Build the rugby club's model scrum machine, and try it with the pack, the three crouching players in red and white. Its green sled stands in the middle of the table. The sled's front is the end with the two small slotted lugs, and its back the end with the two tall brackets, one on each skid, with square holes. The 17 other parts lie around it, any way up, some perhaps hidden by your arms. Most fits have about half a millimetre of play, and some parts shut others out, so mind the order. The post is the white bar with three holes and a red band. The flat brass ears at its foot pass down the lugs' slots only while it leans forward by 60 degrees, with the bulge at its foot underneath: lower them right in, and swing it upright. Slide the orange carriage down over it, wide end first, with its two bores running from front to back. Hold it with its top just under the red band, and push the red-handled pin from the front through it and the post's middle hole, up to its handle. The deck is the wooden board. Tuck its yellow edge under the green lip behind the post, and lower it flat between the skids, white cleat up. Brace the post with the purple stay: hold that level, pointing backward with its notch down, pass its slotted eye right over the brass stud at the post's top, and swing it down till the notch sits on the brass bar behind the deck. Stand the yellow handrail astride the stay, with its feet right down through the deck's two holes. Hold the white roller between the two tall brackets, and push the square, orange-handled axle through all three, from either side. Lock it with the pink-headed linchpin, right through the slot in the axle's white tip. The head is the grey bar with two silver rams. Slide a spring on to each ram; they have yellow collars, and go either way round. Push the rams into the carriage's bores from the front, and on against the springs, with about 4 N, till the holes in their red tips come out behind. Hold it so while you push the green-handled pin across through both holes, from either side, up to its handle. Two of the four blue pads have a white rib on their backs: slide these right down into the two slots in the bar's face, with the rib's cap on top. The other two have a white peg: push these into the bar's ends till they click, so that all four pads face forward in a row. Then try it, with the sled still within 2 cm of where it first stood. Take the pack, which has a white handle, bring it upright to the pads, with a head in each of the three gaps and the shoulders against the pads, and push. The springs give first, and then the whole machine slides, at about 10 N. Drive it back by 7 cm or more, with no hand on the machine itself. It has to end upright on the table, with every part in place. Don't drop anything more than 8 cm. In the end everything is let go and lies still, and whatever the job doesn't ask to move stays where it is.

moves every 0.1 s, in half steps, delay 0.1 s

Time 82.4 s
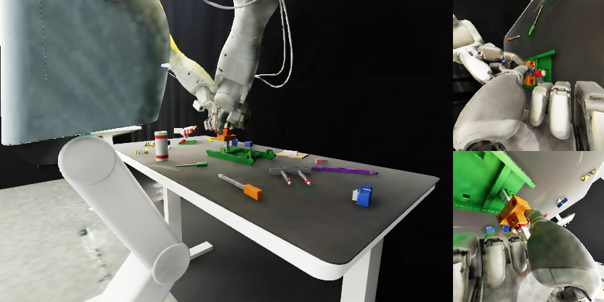C511 R499527484470588537426502433036e514431391 L488527494481544412534587536011e424437500

R503492496
R502494498
R500494498
R501494496
R503494496
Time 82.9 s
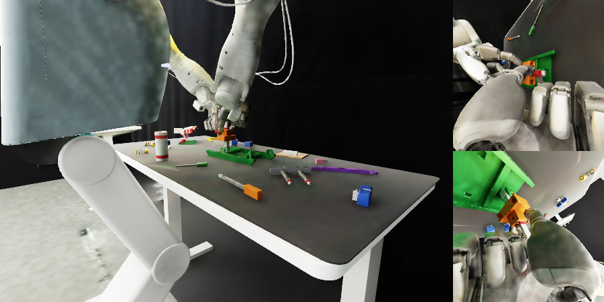C511 R500525483470588537426502433036e514429390 L488527494481544412534587536011e424437500

R503494496
R502494498
R502494498
R503492496
R503492496
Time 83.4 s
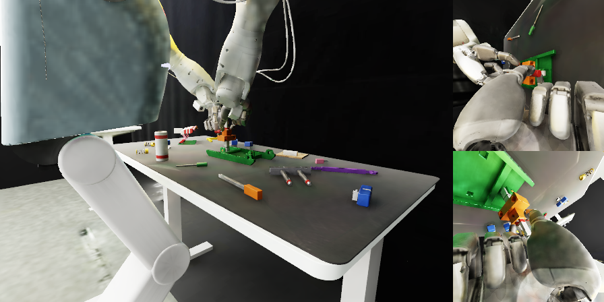C511 R500524483470588537426502433036e515428388 L488527494481544412534587536011e424437500

R503494496
R502494498
R500496498
hold
hold
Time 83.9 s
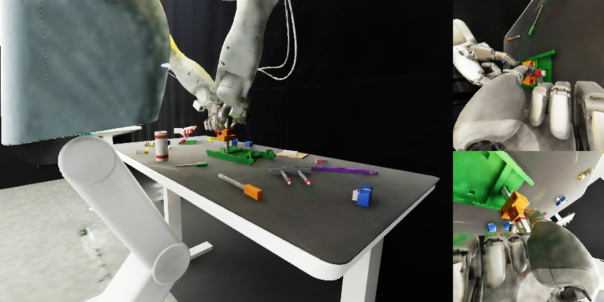C511 R501523482470588536426502433036e515427388 L488527494481544412534587536011e424437500

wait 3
L502500498
L503500496
L505500497
L500500500
L500500500
hold
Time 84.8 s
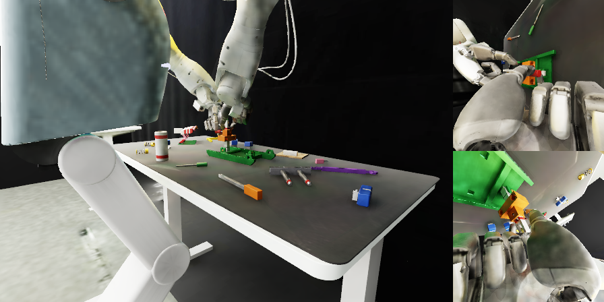C511 R501523482470588537426502433036e515427388 L488527494481544412534587536011e424437500

hold
hold
L500498500502500502492
hold
hold
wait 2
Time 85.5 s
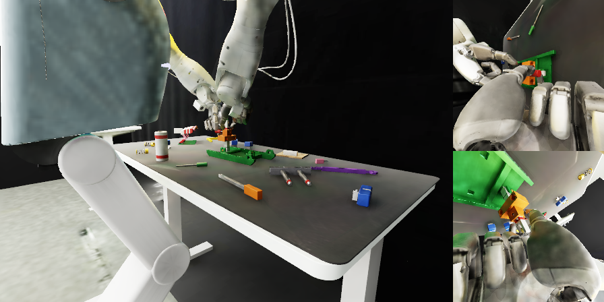C511 R501523482470588537426502433036e515427388 L488527494481544413533587537011e424437500

L500500498
L502500498
L503500496
L503498496
L505496495498500498492
L506496493
L505498495
